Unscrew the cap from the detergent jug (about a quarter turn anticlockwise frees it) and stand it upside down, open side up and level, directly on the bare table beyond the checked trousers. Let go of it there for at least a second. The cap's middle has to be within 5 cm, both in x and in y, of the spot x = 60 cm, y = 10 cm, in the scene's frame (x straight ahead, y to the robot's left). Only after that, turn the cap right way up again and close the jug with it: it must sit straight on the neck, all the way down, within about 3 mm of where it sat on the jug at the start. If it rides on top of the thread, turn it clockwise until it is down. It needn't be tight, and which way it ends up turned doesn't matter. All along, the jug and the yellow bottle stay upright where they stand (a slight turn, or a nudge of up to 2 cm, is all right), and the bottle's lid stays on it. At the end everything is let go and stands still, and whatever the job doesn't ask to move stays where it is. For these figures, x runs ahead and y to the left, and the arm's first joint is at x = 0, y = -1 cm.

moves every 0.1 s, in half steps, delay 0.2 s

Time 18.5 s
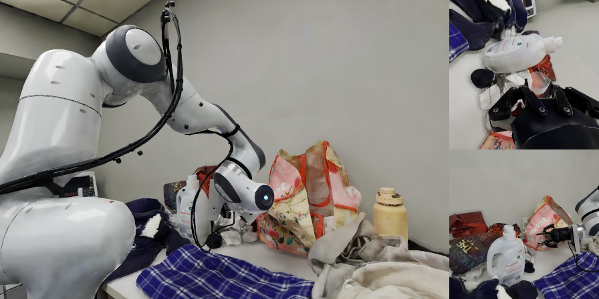C501 R496558472461523589516406531045e452460362

R536558491462514539490
R535560493462514539490
R535560493463516537490
R535560493463516537490
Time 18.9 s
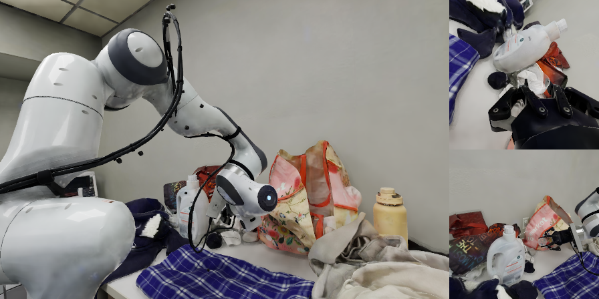C501 R500565469463531588538419544045e453461364

R535560493463518537490
R534562492463518537490
R533562494465520537490
R533564494465520537490
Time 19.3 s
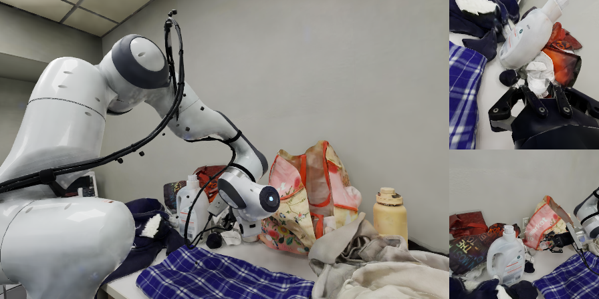C501 R503573466466539586557436552045e453463367

R532566496467522538490
R530570495467522538490
R529572497469524539490
R523578501470524542490
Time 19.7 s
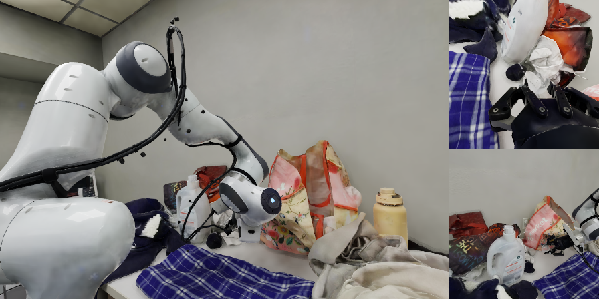C501 R506581464469546583575458551045e453465370

R519582506473524543490
R515586511479522541490
R513582516485520537490
R512574518491516533490
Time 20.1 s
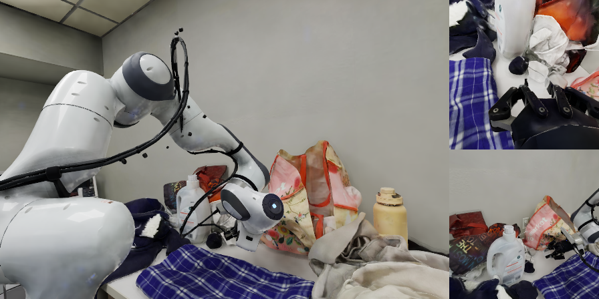C501 R509590461470552580588482545045e454469375

R509556521496512526490
R509544521501506518490
R509536521504502512490
R507530520505498509490
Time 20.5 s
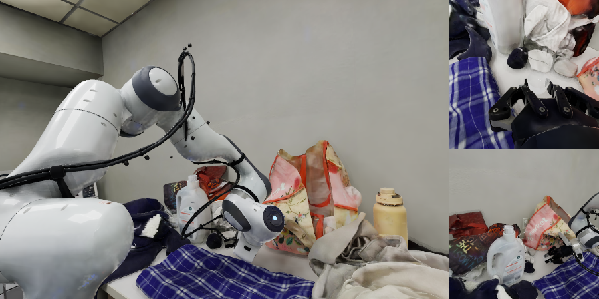C501 R509600461471554579593497537045e455474380

R507528520504498506490
R505526519505498504490
R505526519505498504490
R503526519507496505490
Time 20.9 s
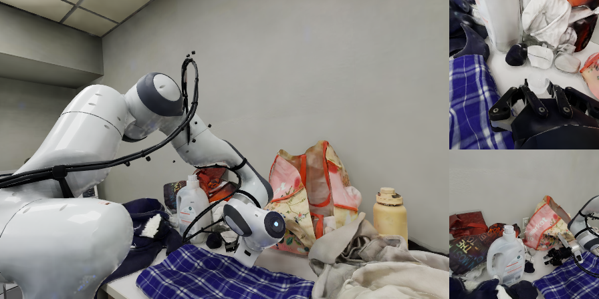C501 R510603461471553579594499535045e456477382

R503526519507496505490
R506520518507496505490
R506516518506496502490
R504512517506496502490
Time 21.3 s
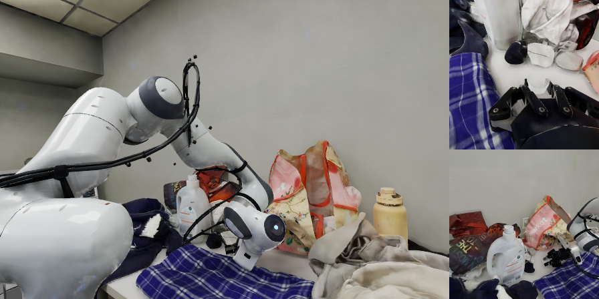C501 R510606461470553579594500535045e457478384

R503508519507496503490
R502508516507496503490
R502508516507496503490
R504510512506498502490
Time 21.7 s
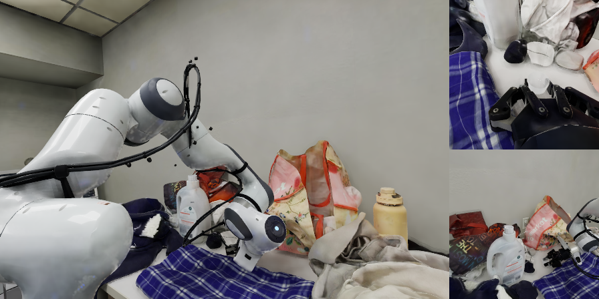C501 R510606462470553579594500535045e457479384

R503510508
R502506505
hold
hold
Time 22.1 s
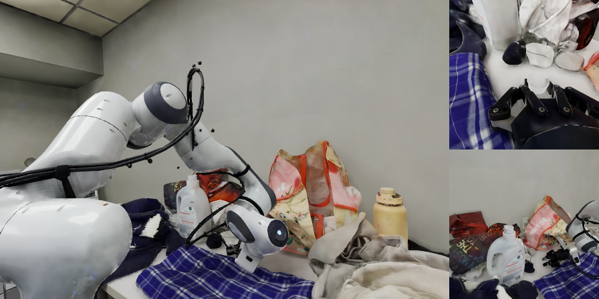C501 R510607463469551580593501536045e459481385

R496502498
R496502498
R497502497
R497502497
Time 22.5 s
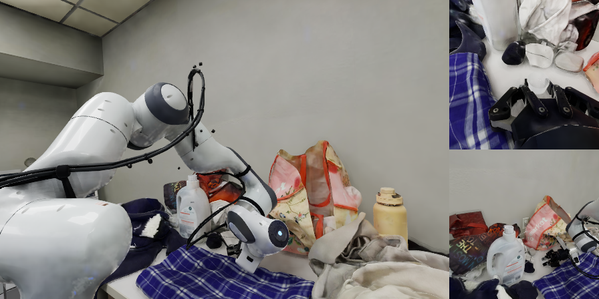C501 R510607464469550581593500536045e459482385

R499502497
R497502497
R499502497
R497502497
R497502497498500499534
R499502497498500499534
R497502497498500499534
R499502497498500499527
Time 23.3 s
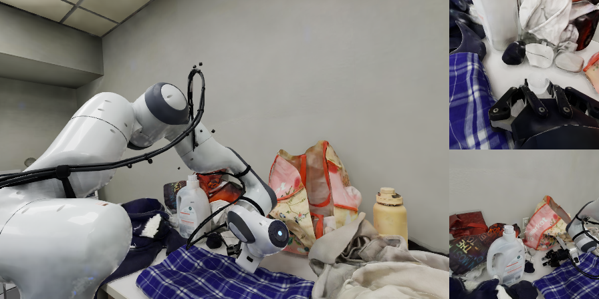C501 R510607464469550581593500536049e459482385

R501500498498500499518
R501498498500500500509
R501496498
R501496498
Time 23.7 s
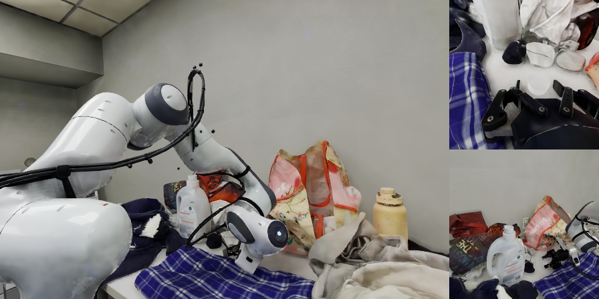C501 R510608464469551580593500536079e459482386

R501496498
R503496499
R503496499
R503496499
R501496498
R500492500
R500490500
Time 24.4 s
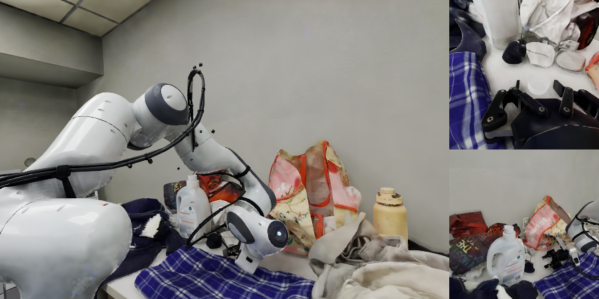C501 R510608464469551580593500536080e459482386

R500490500
R497490501
R497490501
R495490502
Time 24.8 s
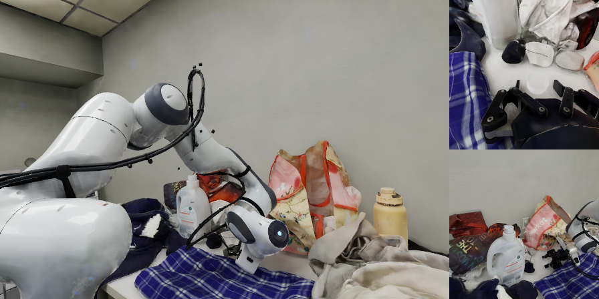C501 R511608463469551580593500536080e459482386

R496490500
R496492500
R496494500
R496498498
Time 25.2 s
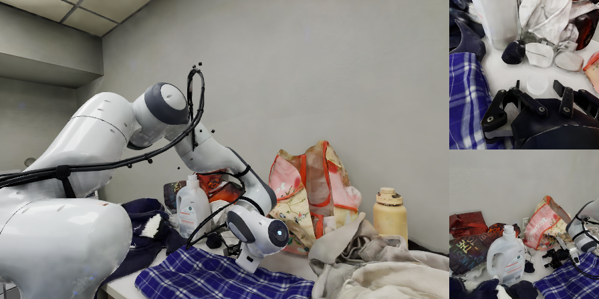C501 R511607464469551580593500536080e459482385

hold
hold
hold
hold
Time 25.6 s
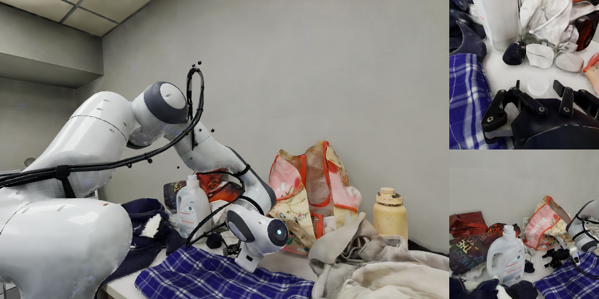C501 R510606463469551580593500536080e458481385

hold
hold
R500498500500500500460
R500500500500500500460
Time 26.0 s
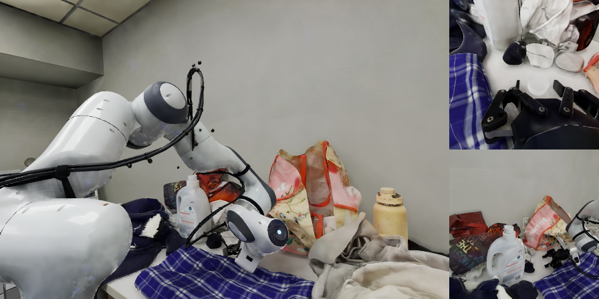C501 R510607463469551580593500536080e458481385

R500500500500500500460
R499500502500500500460
R499500502500500500460
R499500502500500500460
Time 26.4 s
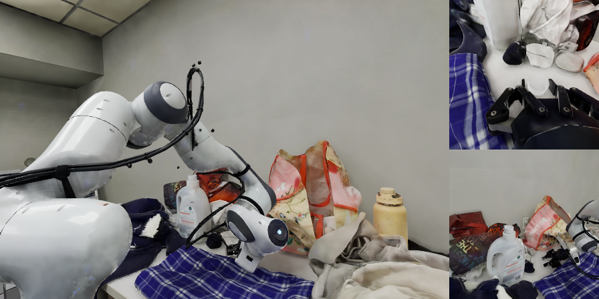C501 R510607463469551580593500536054e458481385

R500500500500500500460
R502500501500500500460
R502500501500500500460
hold
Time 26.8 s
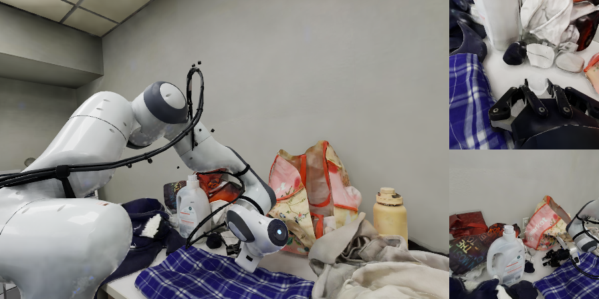C501 R510606463469551580593500537045e458481385

hold
hold
hold
R500484500
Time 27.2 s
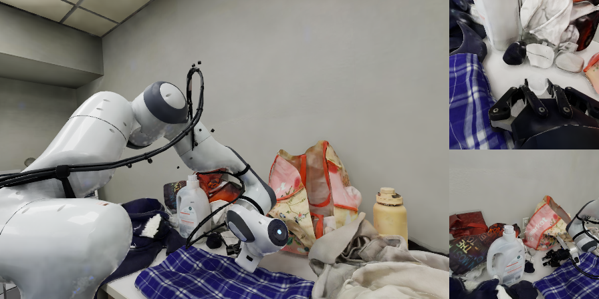C501 R510606463469551580593500537045e458481385

R500468500
R500436500504492486490
R498410499506484474490
R496400500512478462490
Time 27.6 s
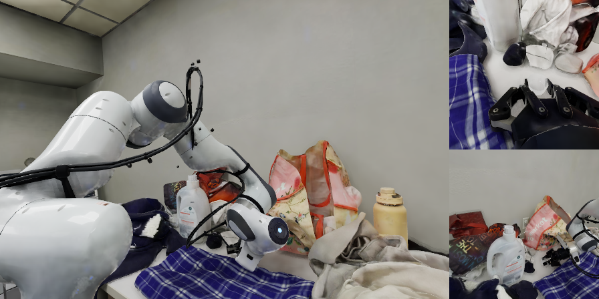C501 R510605464468551580593499537045e458480384

R492402499517474455490
R487416499522474453490
R483430499525472454490
R481440503527472455490
